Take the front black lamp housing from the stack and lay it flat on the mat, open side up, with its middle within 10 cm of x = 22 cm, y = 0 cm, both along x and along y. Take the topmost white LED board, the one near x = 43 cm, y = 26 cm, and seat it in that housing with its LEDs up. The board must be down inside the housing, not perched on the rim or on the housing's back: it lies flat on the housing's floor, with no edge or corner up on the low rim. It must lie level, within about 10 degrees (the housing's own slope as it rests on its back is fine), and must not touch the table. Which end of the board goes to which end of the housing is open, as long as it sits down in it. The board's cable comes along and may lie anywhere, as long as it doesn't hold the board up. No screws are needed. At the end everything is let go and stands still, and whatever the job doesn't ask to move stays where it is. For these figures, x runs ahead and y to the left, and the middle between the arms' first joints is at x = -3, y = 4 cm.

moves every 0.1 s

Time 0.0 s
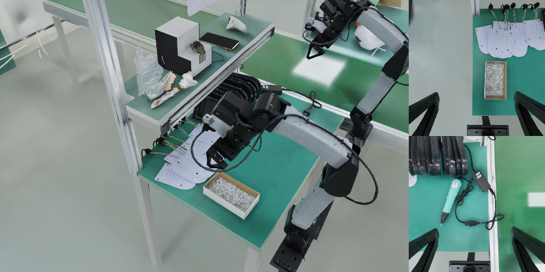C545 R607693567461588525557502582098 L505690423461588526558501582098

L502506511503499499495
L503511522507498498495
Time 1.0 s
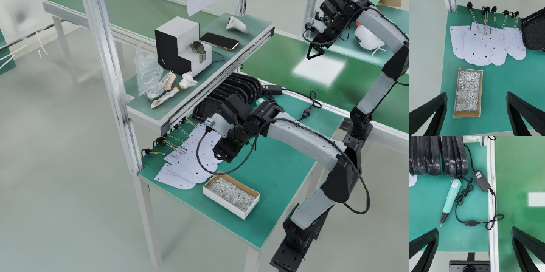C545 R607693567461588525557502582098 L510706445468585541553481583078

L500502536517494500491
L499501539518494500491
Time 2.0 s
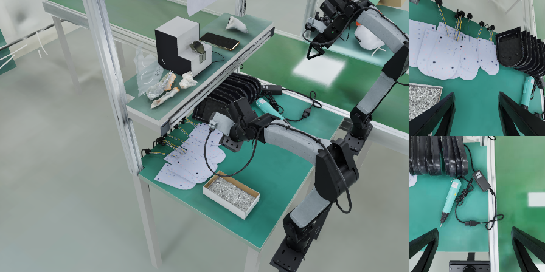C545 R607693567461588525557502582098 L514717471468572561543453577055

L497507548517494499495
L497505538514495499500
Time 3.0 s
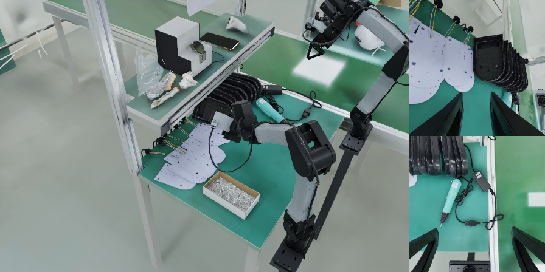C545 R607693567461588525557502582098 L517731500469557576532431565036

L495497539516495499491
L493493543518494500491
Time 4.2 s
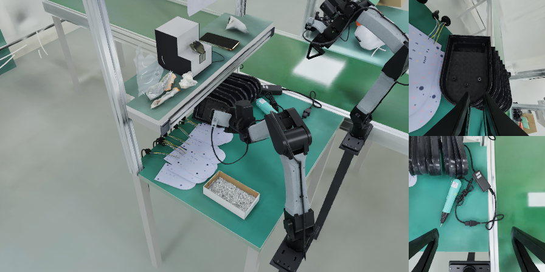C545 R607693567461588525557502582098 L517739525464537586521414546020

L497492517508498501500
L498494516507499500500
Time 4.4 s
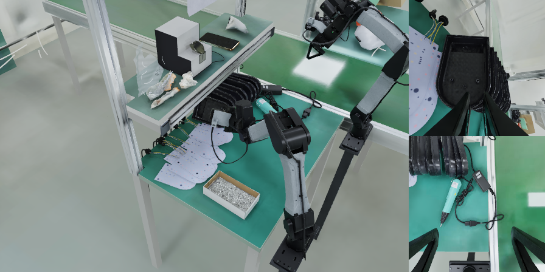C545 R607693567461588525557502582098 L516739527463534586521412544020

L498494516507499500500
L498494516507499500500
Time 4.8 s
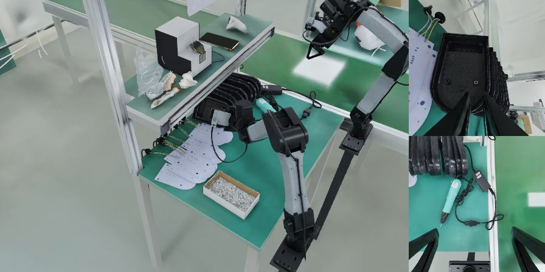C545 R607693567461588525557502582098 L516740530463532587520411541020

L499492508505499501500
L498492507504499501500
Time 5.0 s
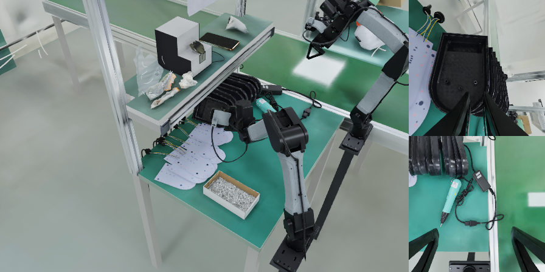C545 R607693567461588525557502582098 L517739530463532587520411541020

L498492507504499501500
L498493507504499501500
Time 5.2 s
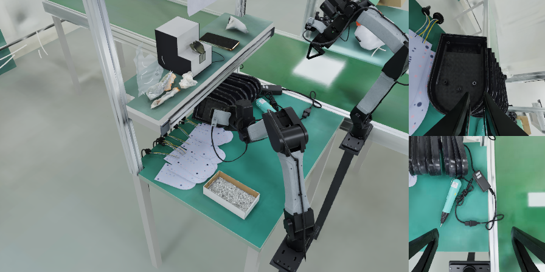C545 R607693567461588525557502582098 L516739531462531587520410540020

L499494506503500501500
L500497503
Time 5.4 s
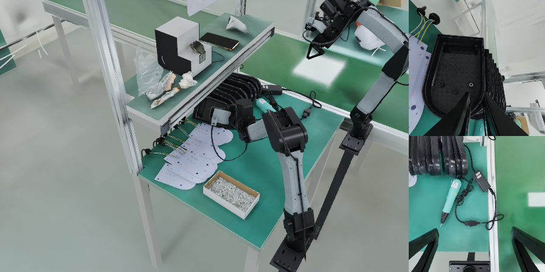C545 R607693567461588525557502582098 L516738532462529588520410539020

hold
hold
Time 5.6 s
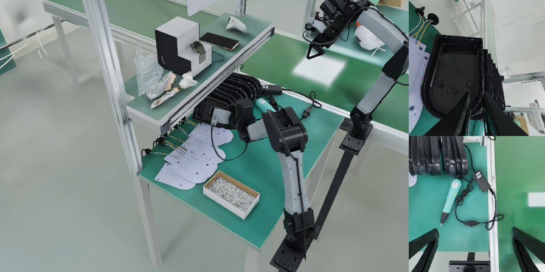C545 R607693567461588525557502582098 L516737532462529588520410538020

hold
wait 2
L497500509499499501500
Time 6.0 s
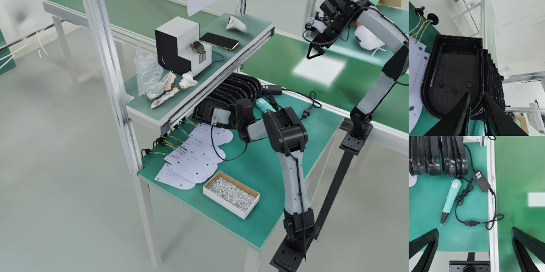C545 R607693567461588525557502582098 L516737532462528588520410538020

L493500518498498502500
L490500526497498503500
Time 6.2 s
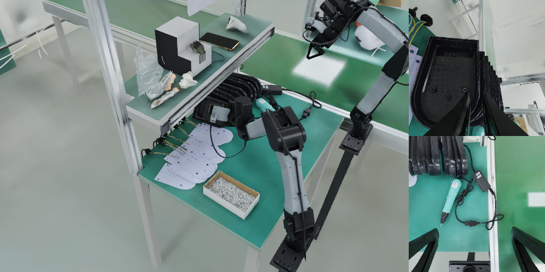C545 R607693567461588525557502582098 L515736536461526588521409536020

L491504524495498504500
L493508517493498503500
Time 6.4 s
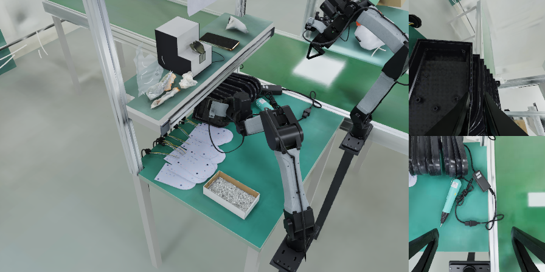C545 R607693567461588525557502582098 L513734541460525588522409536020

L495512512493498503500
L496514510493498502500
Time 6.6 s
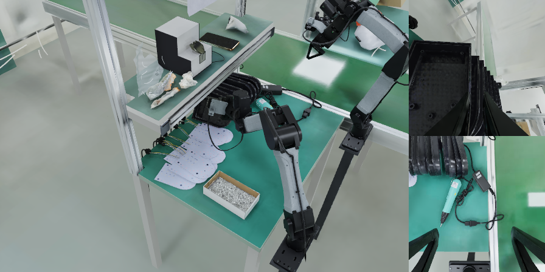C545 R607693567461588525557502582098 L512735544459525587523410537020

L497513508493499502500
L498513506494499501500
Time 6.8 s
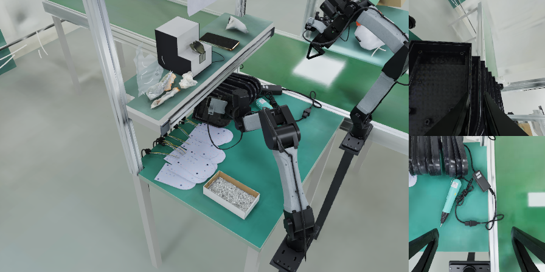C545 R607693567461588525557502582098 L512736546458526587523411538020

L499512505495500501500
L499511504496500501500
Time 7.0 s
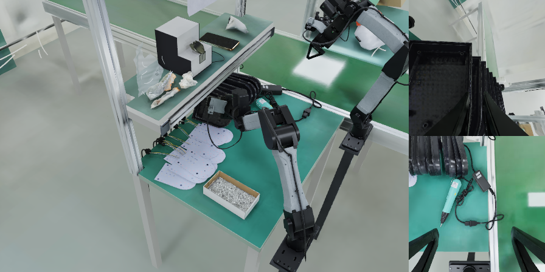C545 R607693567461588525557502582098 L511736547458527587523411539020

L500511505496500501500
L500511505496500500500
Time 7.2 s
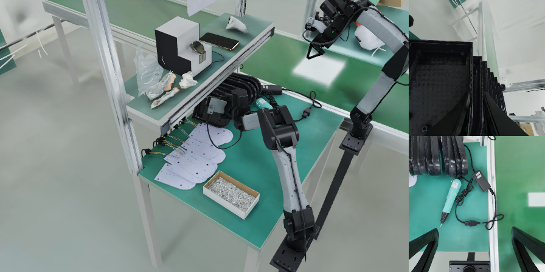C545 R607693567461588525557502582098 L511737548458527587523411539020

L501510505496500500500
L501509503496500500500
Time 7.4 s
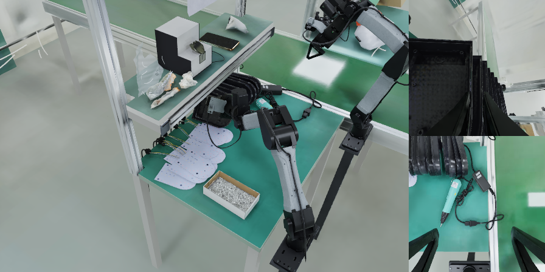C545 R607693567461588525557502582098 L511738549458527587524411539020

L501509500496500500500
L500508498496500500500
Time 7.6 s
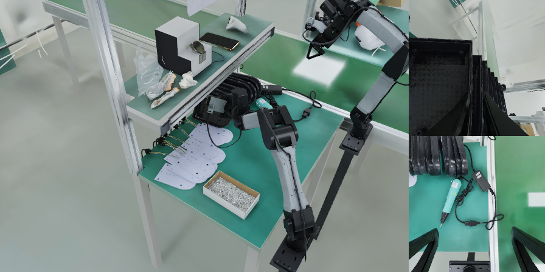C545 R607693567461588525557502582098 L511738549458527587523411539020

L500508498496500500500
L500508498496500500500
L500508498496500500500
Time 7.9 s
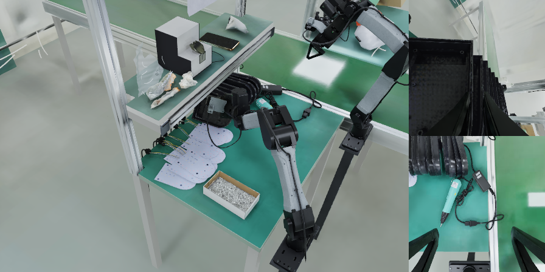C545 R607693567461588525557502582098 L511738549458528586523411540020

L501507498497500501500
L501506499
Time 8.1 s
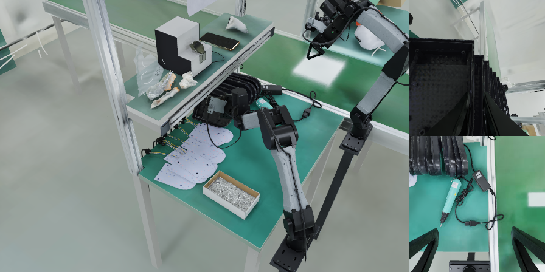C545 R607693567461588525557502582098 L511739549457528586524412541020

L501505499
L501504499
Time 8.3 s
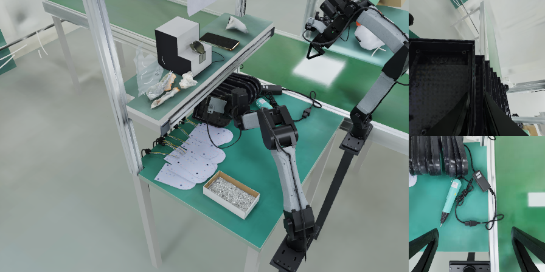C545 R607693567461588525557502582098 L511739549457529586524412541020

L501504500
L501503500
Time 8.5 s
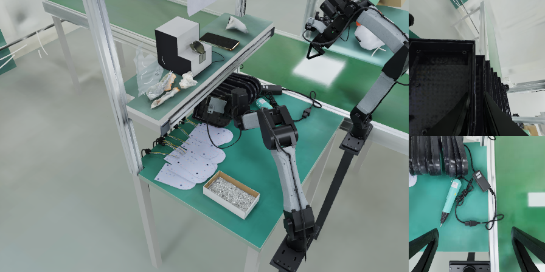C545 R607693567461588525557502582098 L511739549457529586524412542020

L501503500
L502502500
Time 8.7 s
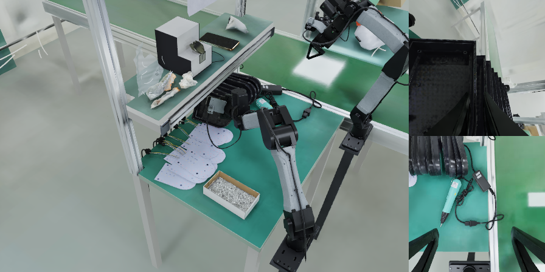C545 R607693567461588525557502582098 L511739549457529585524413542020

L502502500
L501502500
L501502500
L501502500
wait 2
L501501500500500499480
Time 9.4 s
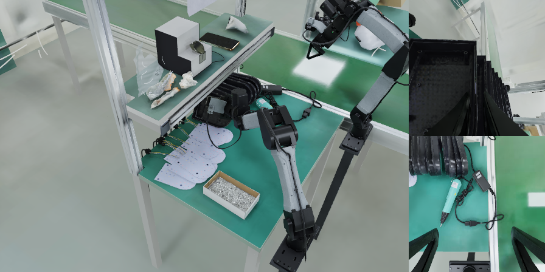C545 R607693567461588525557502582098 L511740549456529585524413542012

L501501500500500499480
L501500500500500499495
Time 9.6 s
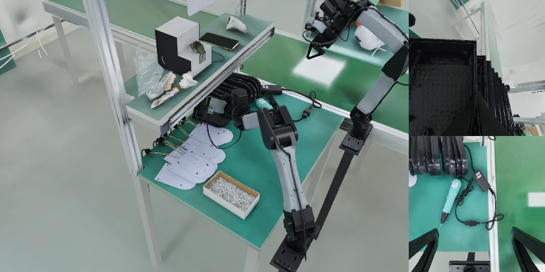C545 R607693567461588525557502582098 L511739549456529585524412542002

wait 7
L503491496500500501498
L505482493502500503498
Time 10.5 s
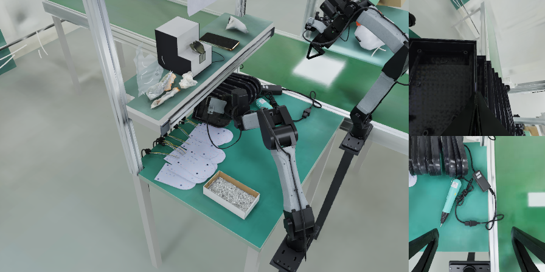C545 R607693567461588525557502582098 L511739548456529585524412542002

L512473486502500504498
L519465479503500505498
